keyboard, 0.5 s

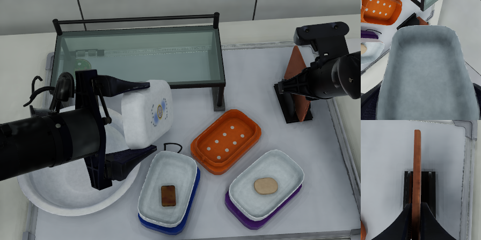R 221 623 455, -9 85 52, 99 0 17, 5. L -57 469 290, 75 43 51, -9 -69 72, 77. Camera 729, -1 85 52, 100 1 0

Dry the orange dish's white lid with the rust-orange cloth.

R> f2 w2 x5 L> x11
